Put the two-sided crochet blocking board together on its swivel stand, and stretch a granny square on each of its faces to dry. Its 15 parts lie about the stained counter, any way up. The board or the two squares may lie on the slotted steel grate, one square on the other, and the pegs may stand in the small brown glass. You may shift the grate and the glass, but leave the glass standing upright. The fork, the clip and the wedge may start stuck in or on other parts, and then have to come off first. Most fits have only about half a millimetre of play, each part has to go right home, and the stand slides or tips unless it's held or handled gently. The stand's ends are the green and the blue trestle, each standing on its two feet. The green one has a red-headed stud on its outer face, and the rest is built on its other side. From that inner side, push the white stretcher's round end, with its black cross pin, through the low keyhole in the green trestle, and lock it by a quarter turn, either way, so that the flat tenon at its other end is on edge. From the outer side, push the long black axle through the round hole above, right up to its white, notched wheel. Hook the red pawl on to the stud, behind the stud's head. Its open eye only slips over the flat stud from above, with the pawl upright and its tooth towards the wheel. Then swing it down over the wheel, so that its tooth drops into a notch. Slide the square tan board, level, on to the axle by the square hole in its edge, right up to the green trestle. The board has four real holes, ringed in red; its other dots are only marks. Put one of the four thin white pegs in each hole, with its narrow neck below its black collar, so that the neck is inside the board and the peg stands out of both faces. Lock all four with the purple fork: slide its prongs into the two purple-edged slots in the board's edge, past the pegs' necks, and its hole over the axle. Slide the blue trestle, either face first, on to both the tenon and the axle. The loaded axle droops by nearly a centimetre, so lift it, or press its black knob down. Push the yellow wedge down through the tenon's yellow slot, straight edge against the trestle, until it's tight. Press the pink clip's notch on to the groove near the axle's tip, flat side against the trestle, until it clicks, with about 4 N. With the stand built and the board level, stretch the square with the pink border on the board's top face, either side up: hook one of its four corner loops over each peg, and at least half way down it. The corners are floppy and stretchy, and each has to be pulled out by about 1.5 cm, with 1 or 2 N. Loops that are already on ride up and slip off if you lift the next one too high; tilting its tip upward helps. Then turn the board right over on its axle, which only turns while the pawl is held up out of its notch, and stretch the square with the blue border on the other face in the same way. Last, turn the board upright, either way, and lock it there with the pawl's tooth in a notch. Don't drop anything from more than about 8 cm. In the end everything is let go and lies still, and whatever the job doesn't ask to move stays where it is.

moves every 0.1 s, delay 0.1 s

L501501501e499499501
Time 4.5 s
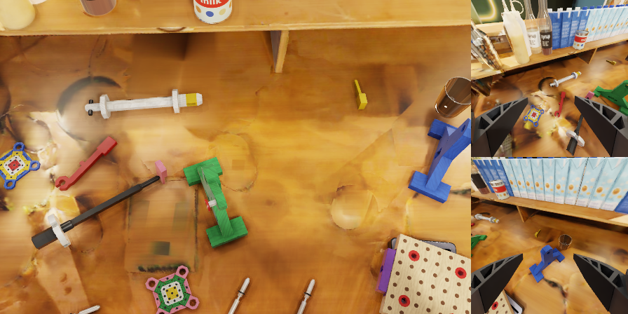C565 R608638321466560573592502540089e618622201 L403633317527559576594502465090e400619193

L504503504500503500500e495495504
L509507509499506500500e490490508
L512511513497508500500e486485513
L516515516497510500500e483480518
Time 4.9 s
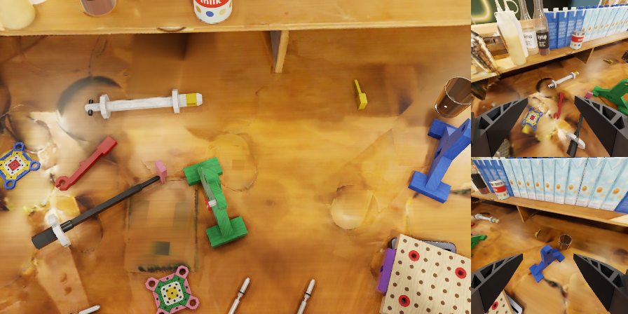C565 R608638321466560573592502540089e618622201 L405634319531559575591502460090e397616195

L519519518497512500500e481475522
L520526519495513501500e480471527
L521531519494513501500e480469534
L522534518494513501500e482467539
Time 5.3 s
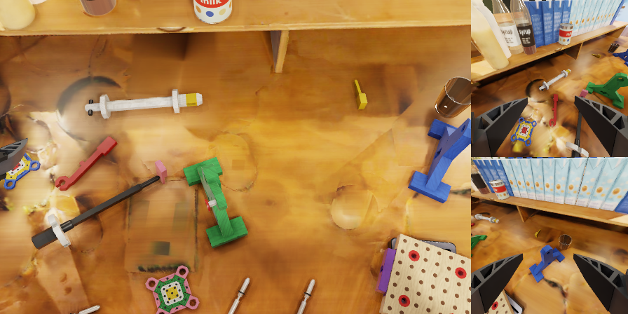C565 R608638321466560573592502540089e618622201 L413642327544561566583500444090e390607205

L520539516493514502500e485465544
L518543514493513503500e489465549
L514544513493512504500e495466553
L511547510492512505500e500468557
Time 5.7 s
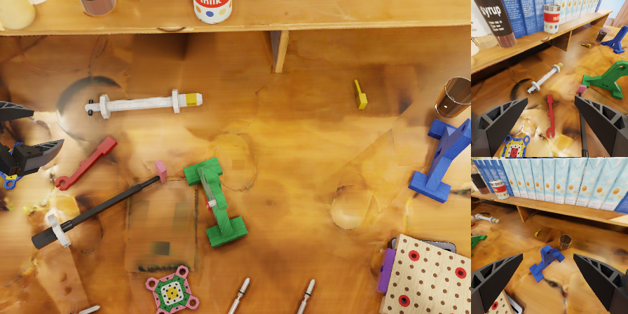C565 R608638321466560573592502540089e618622201 L421655334553566553571498430090e385593223

L507548509493512506500e506470560
L501541512496511508500e513472560
L498535516498511510500e519476560
L497534515498512511500e524481559
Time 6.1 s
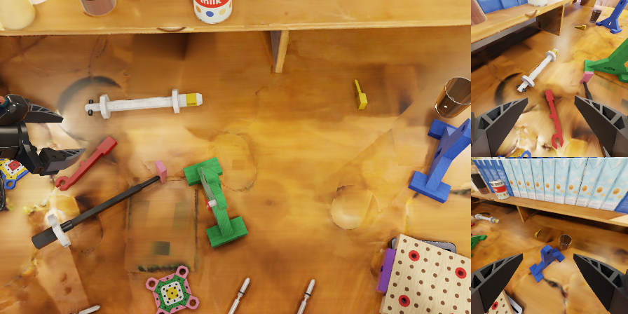C565 R608638321466560573592502540089e618622201 L424672340555573540559499420090e388582246

L497529517500513511500e529485557
L499524519502513511500e533489553
L501518522503513511500e535492548
L505512524504514511500e537496543
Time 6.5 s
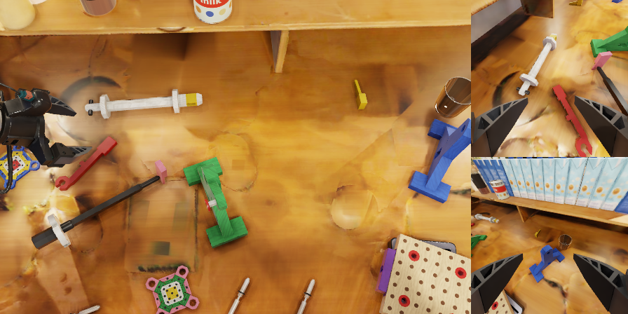C565 R608638321466560573592502540089e618622201 L424681348551579532544508410090e400576267

L509507525505515510500e537499538
L513504524505515509500e535501532
L515502522505514507500e533502527
L517500519505512505500e529503521
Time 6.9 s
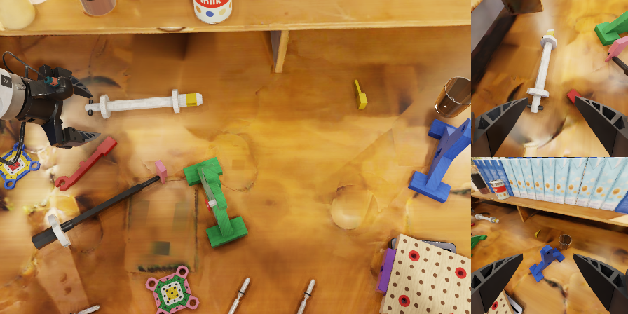C565 R608638321466560573592502540089e618622201 L428683358548583529523520405090e414575281

L515501515504510505500e524503516
L513500511503508504500e517502511
L508500507502505502500e510502506
L502500503e504501503
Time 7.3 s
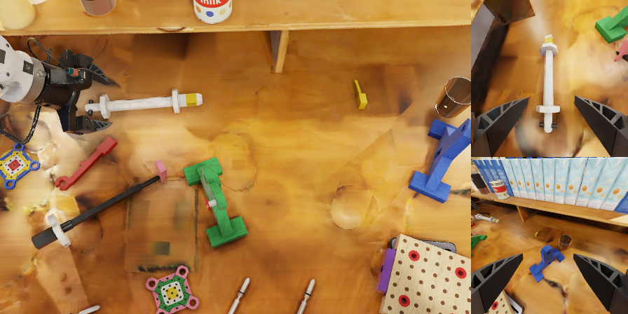C565 R608638321466560573592502540089e618622201 L434682363547584527509526404090e422576287

hold
hold
hold
hold
L503503501500500501460
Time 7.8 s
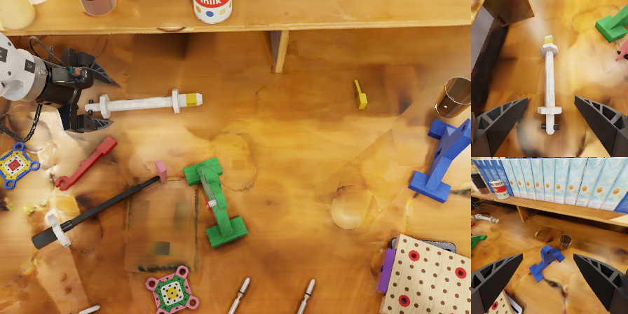C565 R608638321466560573592502540089e618622201 L434682364547584527508526404090e423576288

L507505503500499501460
L509507503499499501465
L510508502499500500484
L509507503500500500494
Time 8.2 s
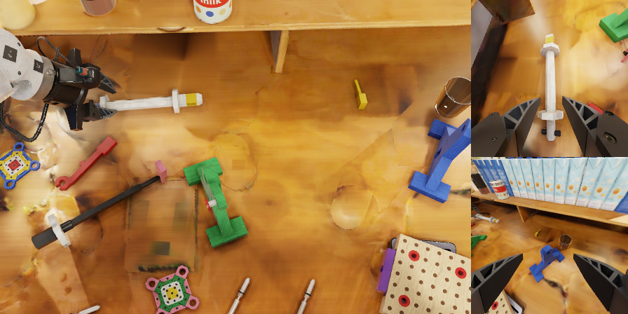C565 R608638321466560573592502540089e618622201 L436684365546584528509526404048e425577289

L508507504
L509509504
L508510504
L506508502
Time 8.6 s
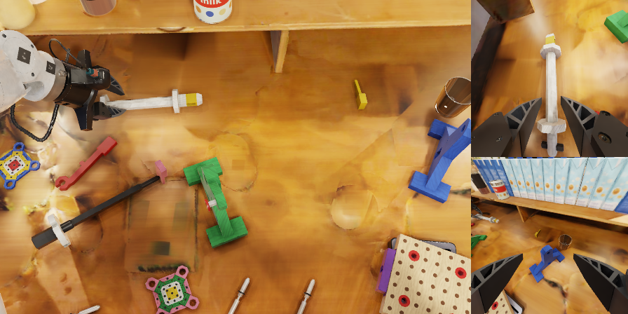C565 R608638321466560573592502540089e618622201 L440687366546584528509527404042e426580290

L504506502
L504505503
L503506502
L503505501
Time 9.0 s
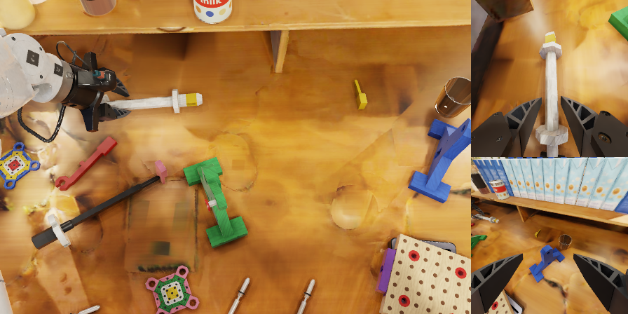C565 R608638321466560573592502540089e618622201 L441690367546584528509526404042e428582291

L503505502
L503504503
L503504501
L502502500
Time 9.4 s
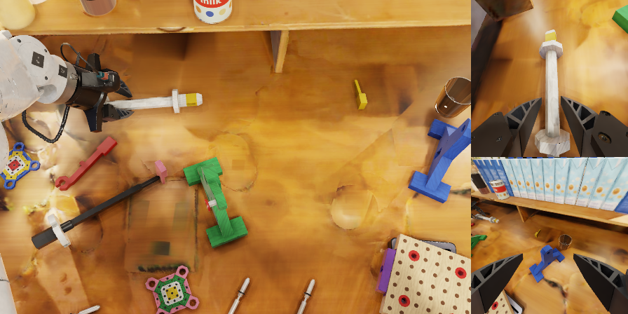C565 R608638321466560573592502540089e618622201 L442692368546584528509526404042e428584291

hold
hold
hold
L500500501500500501460
L500500500500500501460
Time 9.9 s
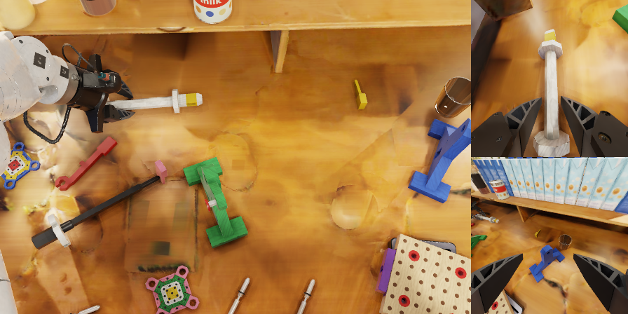C565 R608638321466560573592502540089e618622201 L443692368546585527509526404035e428584291

L500500500500500500473
L499500500500500500480
L499500500500500500480
L500500500500500500480
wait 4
L500485500
L500470499
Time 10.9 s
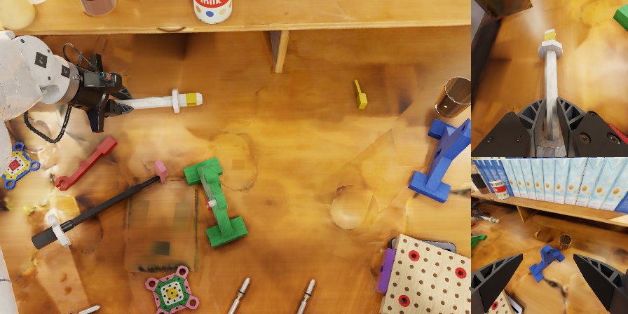C565 R608638321466560573592502540089e618622201 L443692368545585527509526404021e429584292

L498474502
L498489502
L499500498
L499500499
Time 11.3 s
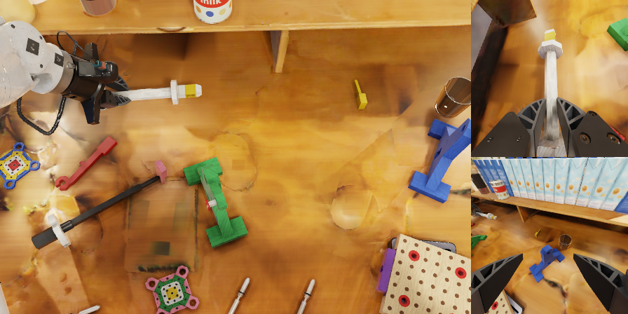C565 R608638321466560573592502540089e618622201 L443685368546585528509527404021e428578290

hold
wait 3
L498500500e499499499
L497500500501501501490e499498499
L497500499503502503490e498495498
